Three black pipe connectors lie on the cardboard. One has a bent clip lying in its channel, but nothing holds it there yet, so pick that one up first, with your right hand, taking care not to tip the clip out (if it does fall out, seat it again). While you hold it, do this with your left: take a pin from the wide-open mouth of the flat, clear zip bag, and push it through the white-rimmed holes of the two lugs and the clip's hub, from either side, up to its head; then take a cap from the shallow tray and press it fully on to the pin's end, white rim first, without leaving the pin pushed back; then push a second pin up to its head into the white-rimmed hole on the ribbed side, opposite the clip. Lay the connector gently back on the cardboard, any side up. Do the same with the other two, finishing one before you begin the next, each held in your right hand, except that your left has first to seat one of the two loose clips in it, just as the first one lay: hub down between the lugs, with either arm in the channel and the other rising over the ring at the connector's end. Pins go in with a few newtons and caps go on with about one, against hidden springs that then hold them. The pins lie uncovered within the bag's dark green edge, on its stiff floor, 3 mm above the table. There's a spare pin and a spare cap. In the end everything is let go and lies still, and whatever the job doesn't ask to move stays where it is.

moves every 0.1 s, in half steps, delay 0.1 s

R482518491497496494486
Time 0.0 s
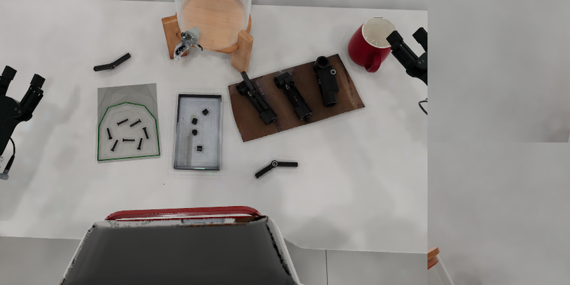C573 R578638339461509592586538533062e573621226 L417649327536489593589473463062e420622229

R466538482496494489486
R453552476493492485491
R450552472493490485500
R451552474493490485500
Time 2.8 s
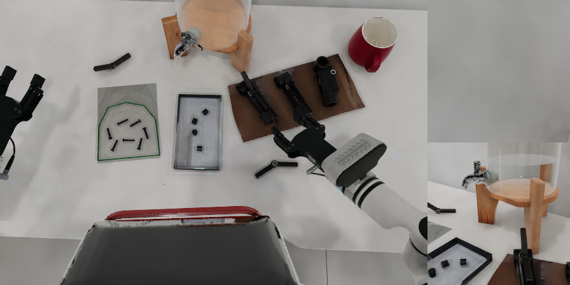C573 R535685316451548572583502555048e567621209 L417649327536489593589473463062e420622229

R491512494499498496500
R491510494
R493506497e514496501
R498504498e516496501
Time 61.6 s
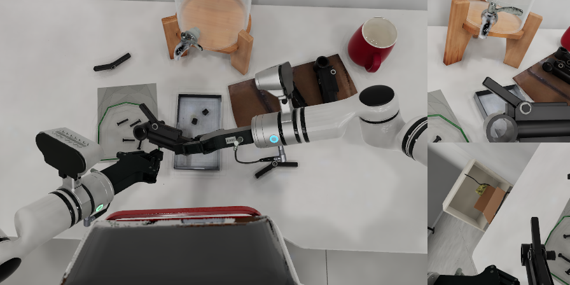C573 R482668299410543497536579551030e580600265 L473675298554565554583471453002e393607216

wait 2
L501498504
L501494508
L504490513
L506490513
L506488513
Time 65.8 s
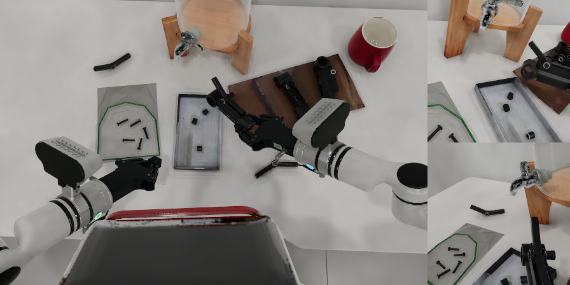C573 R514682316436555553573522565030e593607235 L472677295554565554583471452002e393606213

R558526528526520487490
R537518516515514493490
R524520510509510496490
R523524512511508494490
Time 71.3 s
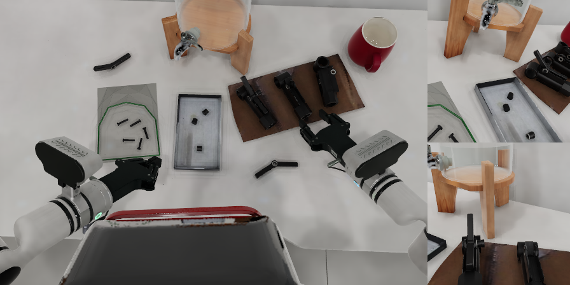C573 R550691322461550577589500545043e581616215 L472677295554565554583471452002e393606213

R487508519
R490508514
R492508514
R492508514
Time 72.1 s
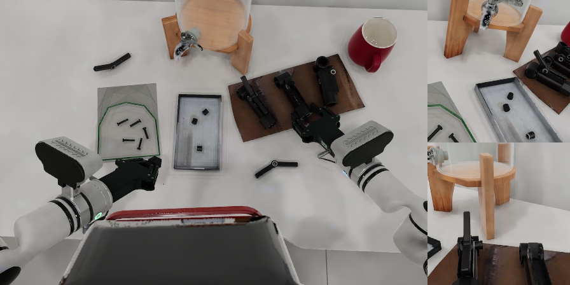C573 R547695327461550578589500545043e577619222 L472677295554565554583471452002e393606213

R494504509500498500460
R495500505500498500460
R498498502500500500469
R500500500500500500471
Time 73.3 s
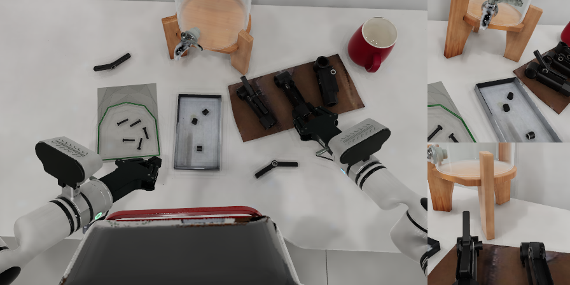C573 R546695328461550578589500545030e577619223 L472678295553566554583471453006e392606215

R495470495500496498490 L449504556500498512515
R490472492499492496490 L451504554498498513500
R488472492499490496490 L447504556498498513500
R495480493500494498490 L464504539497498509500
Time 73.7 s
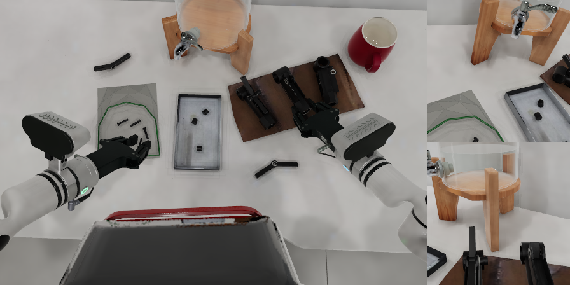C573 R545689328459550576588501547030e582616220 L462678306547570554586477455025e389604223

R484478489500488498490 L463502541498498511500e495492529
R470474481500482498490 L458502548498498511500e496490535
R464468482501478496490 L451504556498496511500
R475478486499484496490 L464502539499498508500
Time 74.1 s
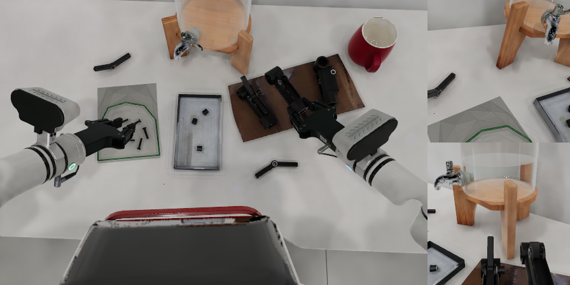C573 R540684325452550572584500555030e588613221 L454679315541574554588483457025e388601231

R473476485499484496490 L463500541499498508500
R464472480502478498490 L456504549498498511500
R456466480502474498490 L449502556498498513500
R471478485500482498490 L466500539499498508500
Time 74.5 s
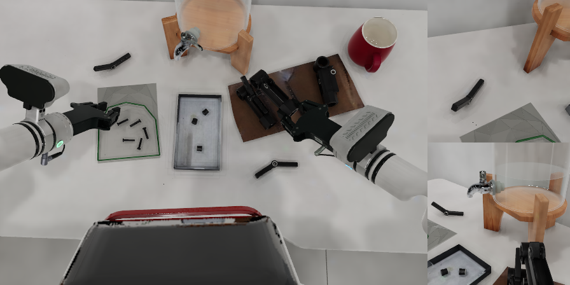C573 R534678322444551565576500565030e594608223 L445680324535577553590488458025e387598239

R471476485501482496490 L465500541499498508500e505492528
R464472480499478496490 L456504549498498511500
R456464480501474496490 L453502555498496511500
R471476485502482498490 L469498540499498508500
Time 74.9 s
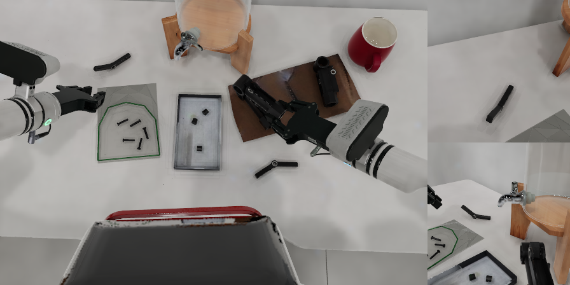C573 R527672318436552557566499575030e599603228 L437681334528580553591495459025e388595247

R464476480502480498490 L473498533499498506500
R453468474499472496490 L471502532499498506500
R453466478499474496490 L473500529499498506500
R453476478501472496490 L488500514
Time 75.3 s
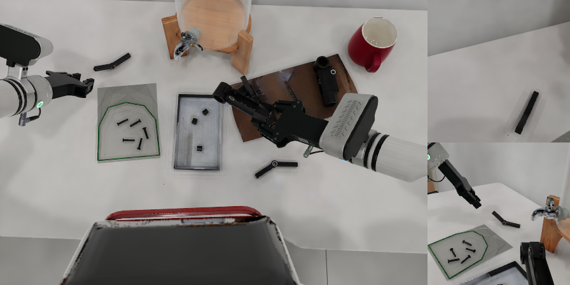C573 R518666314429553546553498585030e602598235 L430682341523582553592499461025e389593252

R444484470501466496490e494490546 L499498504
R460488479502474498490
R458498481502474498490
R444508473499468496490
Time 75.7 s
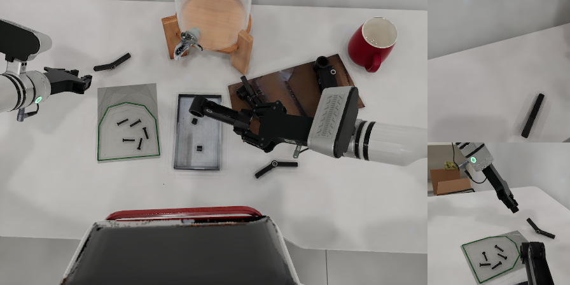C573 R509663309422554532536497593030e601595243 L430682342523582553592500461025e390592254

R453504478500476498490
R455512478502476498490
R448522473500470498490
R453514476500476498490
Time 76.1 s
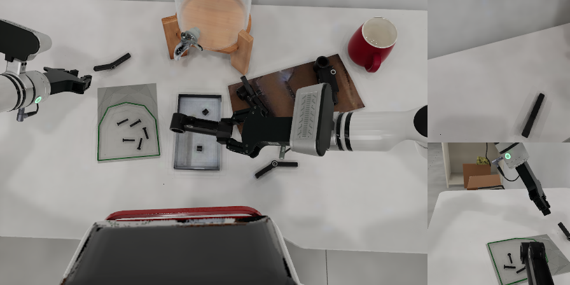C573 R500665305419556517518496598030e597596251 L430682342523582553592500461025e390592254

R453512478500476498490
R448520473500470498490
R455514476500476498490
R462512478500480498490
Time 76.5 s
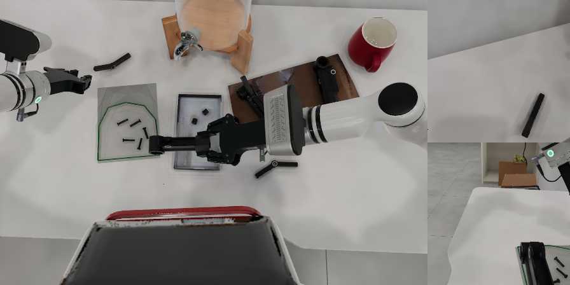C573 R490669300418557502500497600030e588599260 L430681342523582553592500461025e390592254

R466514482500480498490
R466512482500480498490
R473508485500484498490
R477506488500488500490
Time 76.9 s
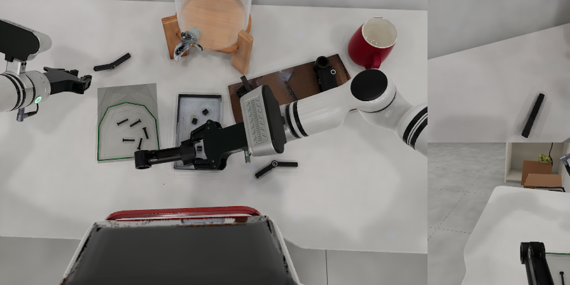C573 R485671297419558492488497599030e581599265 L430681342523582553592500461025e390592254

R486504492500494500490
R489504494500496500490
R489504494500494498490
R486506490500492498490
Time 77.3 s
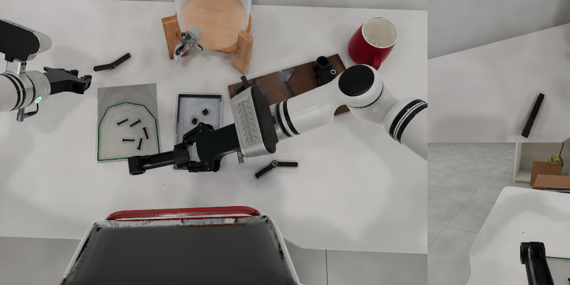C573 R482672295419558488483497598030e577600267 L430681342523582553592500461025e390592254

R486506492500490500490
R488506490500490500490
R489500496
R494498499
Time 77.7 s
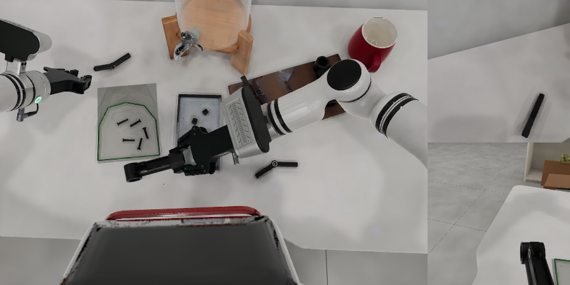C573 R479673293421558483477497597030e573600269 L430681342523582553592500461025e390592254

hold
hold
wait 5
L504512513
L511522526
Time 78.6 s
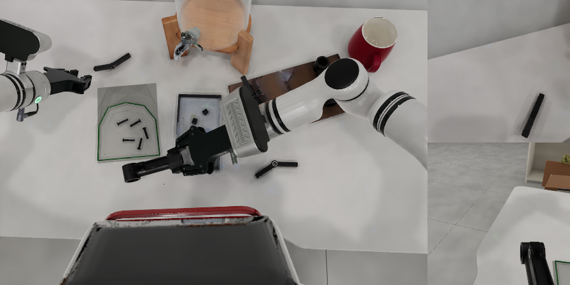C573 R479673293421558482476497597030e572600270 L430681342523582553592500461025e390592254

L522528535
L527528536
L524524532
L518516519
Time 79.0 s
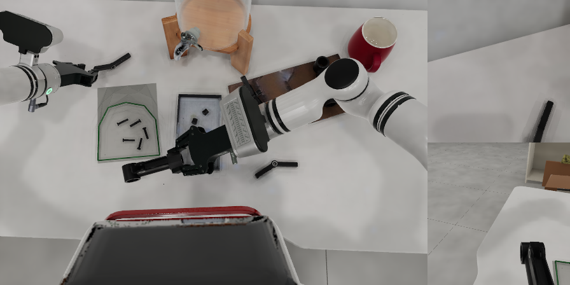C573 R479673293421558482476497597030e572600270 L431687349522582553592501461025e397595260

L515514514
L511514514
L511514514
L510512512
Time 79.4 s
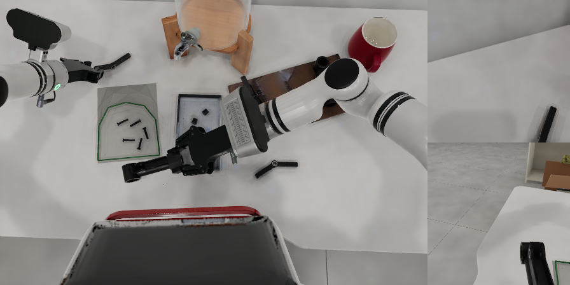C573 R479673293421558482476497597030e572600270 L433690352522582553592501461025e401597263

L509508506
L509508504
L505512503
L504512501
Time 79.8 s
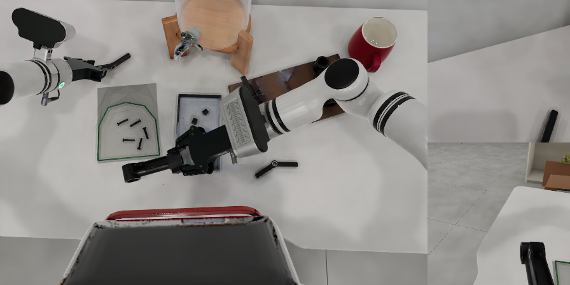C573 R479673293421558482476497597030e572600270 L434692353522582553592500461025e404598264

L504508501
L504508501
L502506502500500500475
L504502499500500500475
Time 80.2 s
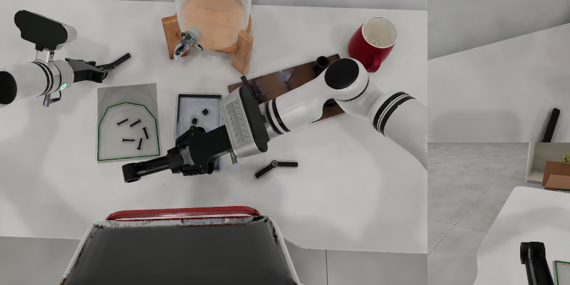C573 R479673293421558482476497597030e572600270 L434694353522582553592500461020e406599264

L502500500500500500485
L500502500500500500492
L498502500500500500492
L500502500500500500492
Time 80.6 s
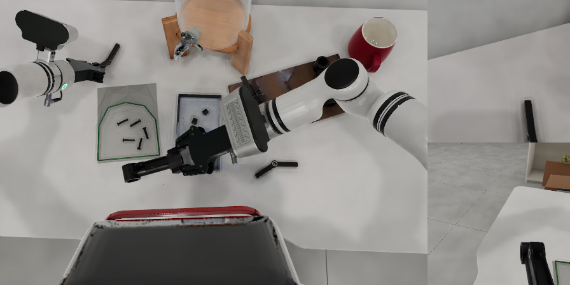C573 R479673293421558482476497597030e572600270 L435694354522582553592500461009e406599264

hold
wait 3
L502490498
L501478496
L501464482502512500492
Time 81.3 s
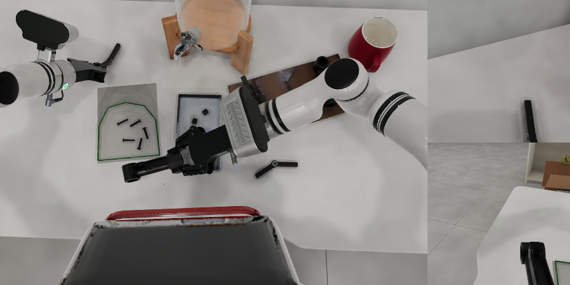C573 R479673293421558482476497597030e572600270 L436693353523582553592499461009e404598264

L501458463504518499492
L503462447504520497492
L503468438504526499492
L501478447502520498492
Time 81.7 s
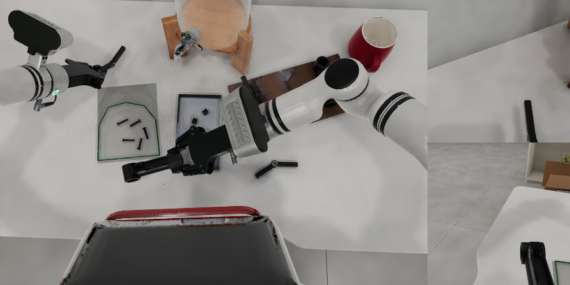C573 R479673293421558482476497597030e572600270 L439685347530580552587499450009e396595259

L503476449502520498492
L510472441502524498492
L507476448502520498492
L505476448501520496492e476498460
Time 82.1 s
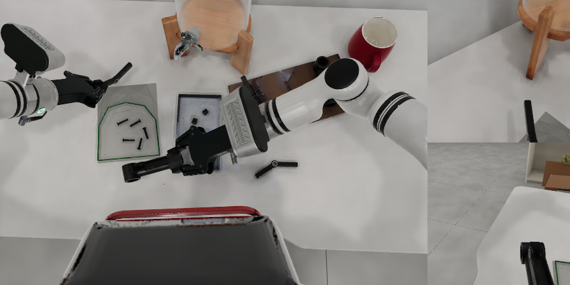C573 R479673293421558482476497597030e572600270 L442679334542578546575499434009e388593251

L512470441503524495492e478498455
L510476445501520496492
L508478444502520498492
L510472441504524497492
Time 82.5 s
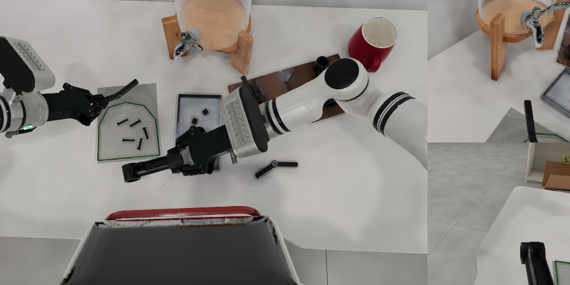C573 R479673293421558482476497597030e572600270 L445674323551576540563499422009e384592243

L508476446502520498492
L509476448501520496492
L514472441504526497492
L510476445502520498492
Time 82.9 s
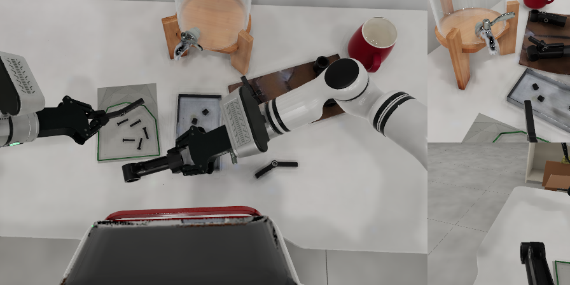C573 R479673293421558482476497597030e572600270 L448668312559574533548501412009e381590238

L508478454500518498492
L507480458502518498492
L508482464502516498492
L505486469500512498492
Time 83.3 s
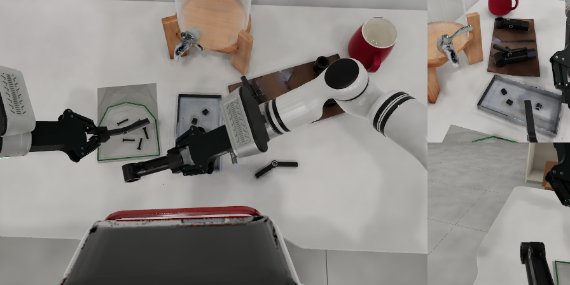C573 R479673293421558482476497597030e572600270 L450664304564573526536501407009e380588234

L504488477502510500492
L501492486
L502494487500504500492
L502494487500504498492
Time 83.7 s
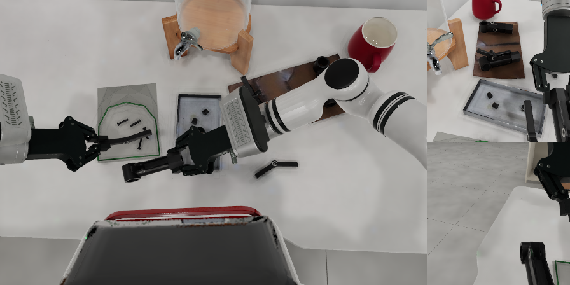C573 R479673293421558482476497597030e572600270 L451662299566572522529502404009e379587233

L501492486500506498492e500504490
L501492486500506500492
L503496485502506500492
L503496485
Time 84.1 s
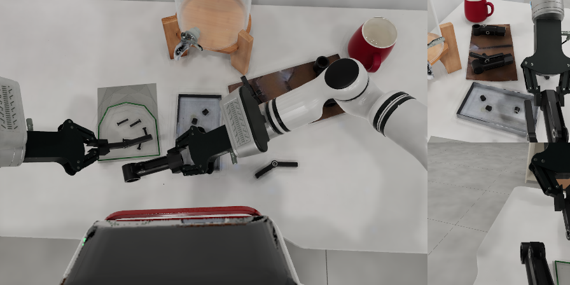C573 R479673293421558482476497597030e572600270 L452660296567571519526502403009e379587232

L501496492
hold
hold
hold
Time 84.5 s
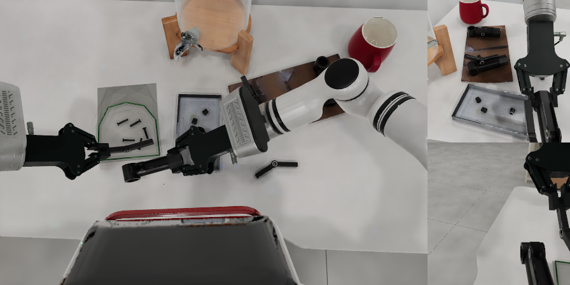C573 R479673293421558482476497597030e572600270 L452660295568571519524502403009e379587231

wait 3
L505502493
L512502486500502502492
L517506472499502504492
L519506470
L513504479
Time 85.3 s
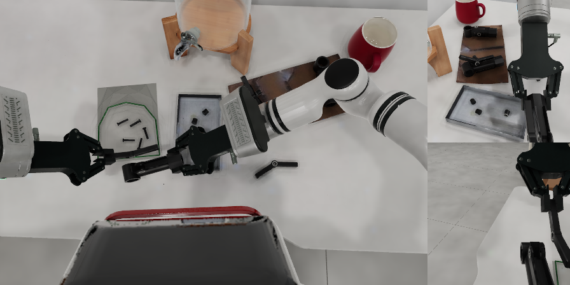C573 R479673293421558482476497597030e572600270 L455660291567572518524502403009e378586229

L509506484
L509508484501500504492
L508508486
L503508495
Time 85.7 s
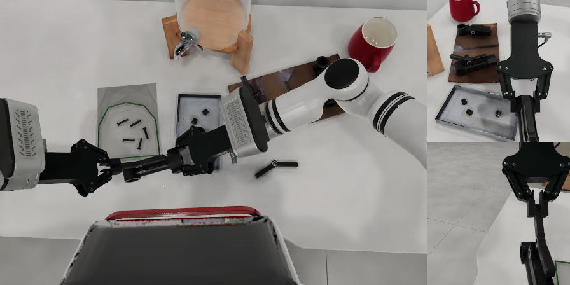C573 R479673293421558482476497597030e572600270 L458661288566573518524502403009e378586228

L500512498
L502512498
L502514500
L502514500
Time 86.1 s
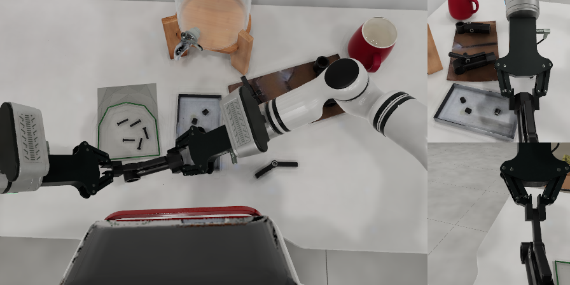C573 R479673293421558482476497597030e572600270 L458663287566573518524503403009e378587227

L502514500
L502512502
L502510500
L502504500
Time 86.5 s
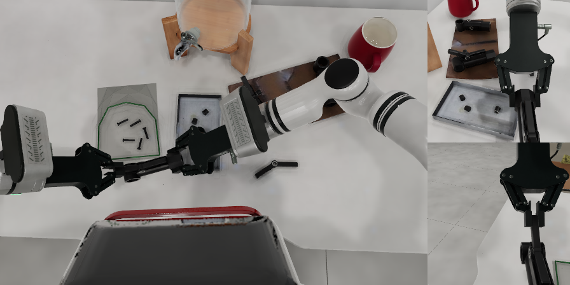C573 R479673293421558482476497597030e572600270 L458665287566573518524502403009e379588228

hold
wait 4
L500502500498500500514
L500502500498500500511
L500500500500500500508
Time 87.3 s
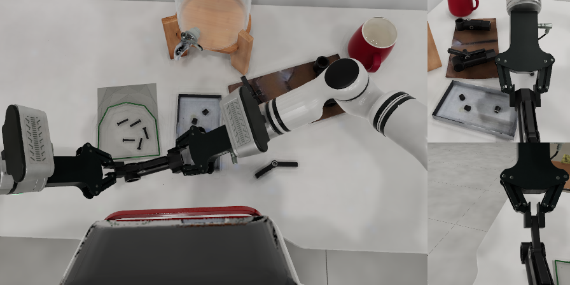C573 R479673293421558482476497597030e572600270 L458665287566573518524502403010e379588228

hold
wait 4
L496494499
L491488497
L483484495
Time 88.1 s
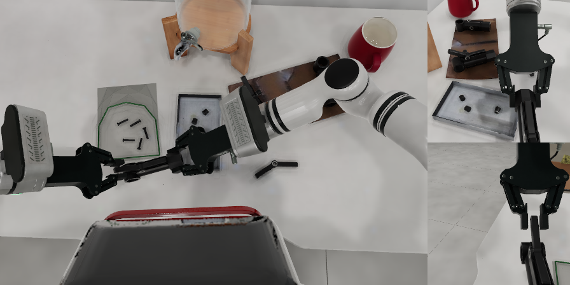C573 R479673293420558482476497597030e572600270 L458664287566573518524502403018e379588227

L479480494
L474488503498498500500
L470498512498494500500
L465520529498490500495
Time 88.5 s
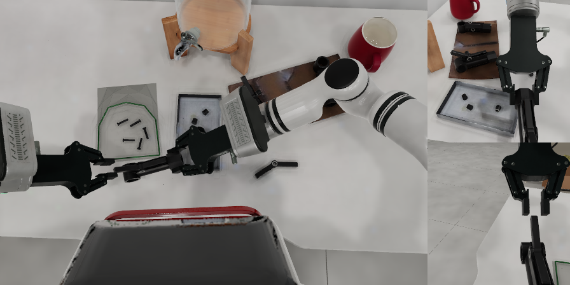C573 R479673293420558482476497597030e572600270 L454661288566573519525502403018e378586226

L462538539498488500495
L471536540498488500500
R498502502498506502490 L477536541498488498500
R499504506499510506490 L473540543500488498500
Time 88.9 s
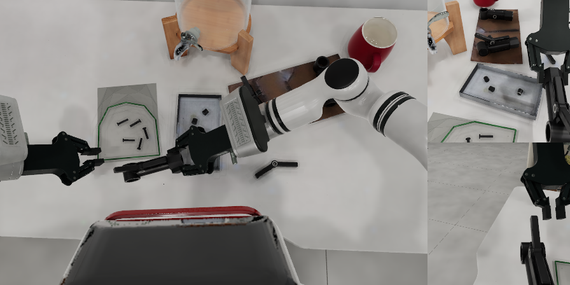C573 R479673293420558483477497597030e572600269 L446668295563574523533502406014e379589228

R499506508497512509490 L472544546498486498500
R499502506497508507490 L483526531498492498500
R500504510497512509490 L486526533500492500500
R499504514498518513490 L477536541500488500500
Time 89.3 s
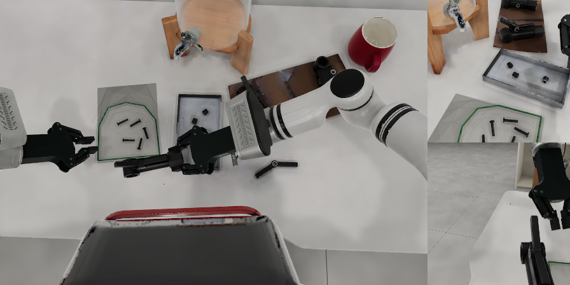C573 R478674295417554487483497598030e573603266 L441676303561574528540501408014e382594232

R501510514496522513490 L470544548498486500500
R500506510497516509490 L484526533498492498500
R501508514496520513490 L489520528500494498500
R500508520497528519490 L484528533500492498500
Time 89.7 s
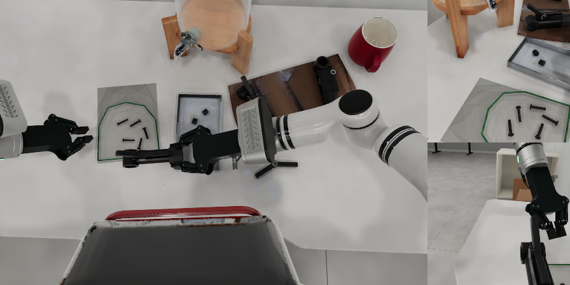C573 R478675297412547497495497600030e574608260 L435683311559575532547501411014e386598236

R502514520493532519490 L490520522500494498500
R502514522493534518490 L503502508
R502514524494534511490 L504498501
R502516524493534505490
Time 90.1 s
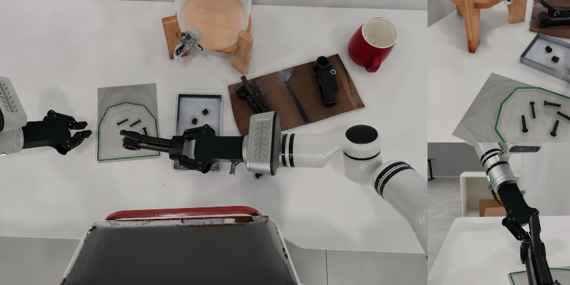C573 R478677302408536516517500599030e572614251 L433686314558574533549500413014e388600239

R502514524491532497490
R502514522488532490490
R504516520489532486490
R507516519493528483490
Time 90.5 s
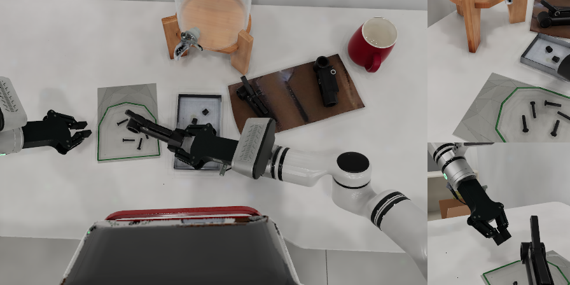C573 R478680306414539532537506593030e574617242 L433686314558574533549500413014e388600239

R506512511496518489490
R504508509496514491490
R504510511494516489490
R502508514496514487490
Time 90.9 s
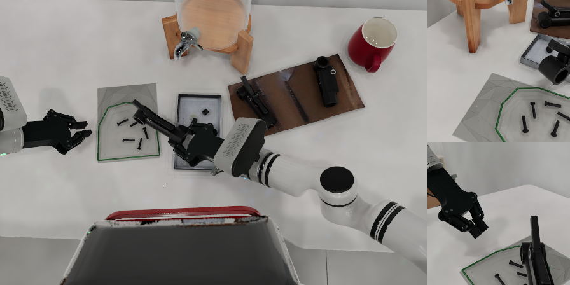C573 R479683310425549544554507584030e578615243 L433686314558574533549500413014e388600239

R502506512496512491490
R502504510498510490490
R504508509496512491490
R503504508499506494490
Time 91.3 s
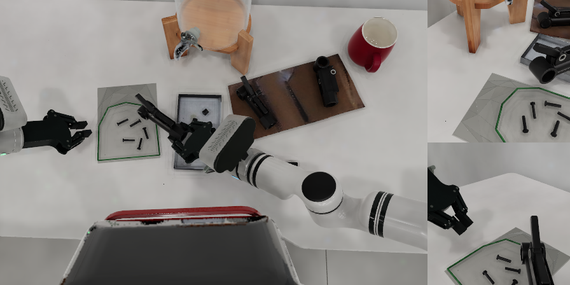C573 R479684312432555548561507579030e579611252 L433686314559574533549500413014e388600239

hold
hold
hold
hold
hold
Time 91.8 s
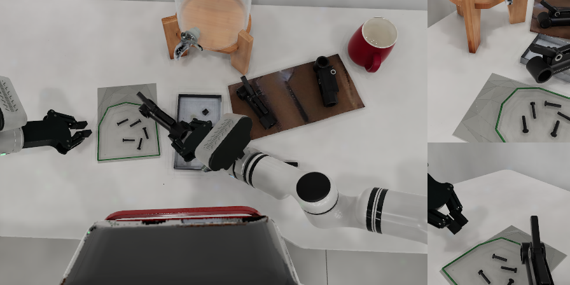C573 R479684312435557550563506577030e578609256 L433686314559574533549500413014e389600239

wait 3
L511506506
L523514512
L538524520
L543528523
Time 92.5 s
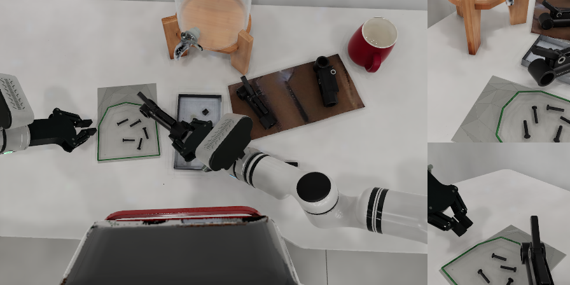C573 R479684312435557550563505577030e578609256 L436688316559574533549500413014e390601241

L531518517
L525516514
L523520512
L526518511
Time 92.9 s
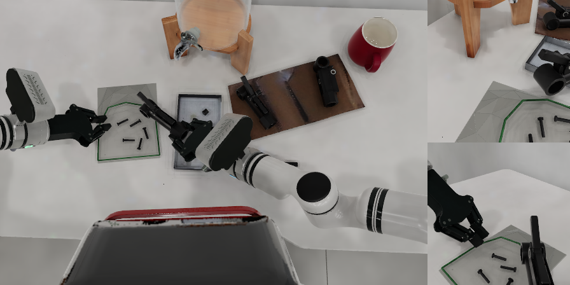C573 R479684312435557550563505577030e578609256 L442692320559574534550500413014e395604245

L518512509
L511512506
L509512504
L509512504
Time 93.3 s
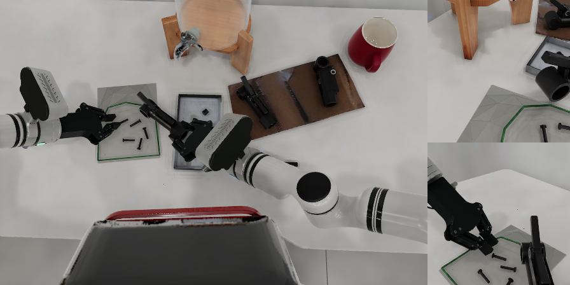C573 R479684312435557550563505577030e578609256 L445694321559574533549500413014e398605248

L507508505
L505508503
L503510504
L502510502
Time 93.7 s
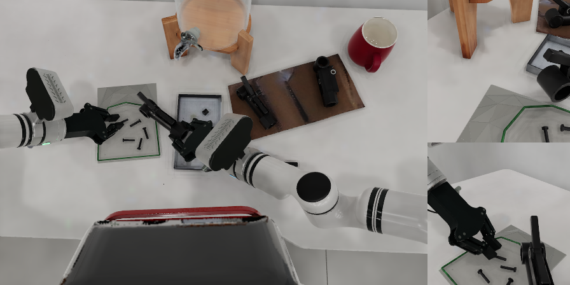C573 R479684312435557550563505577030e578609256 L447696322559574533549500413014e400606249

L502508500
L502504500
hold
L500500500500498500486
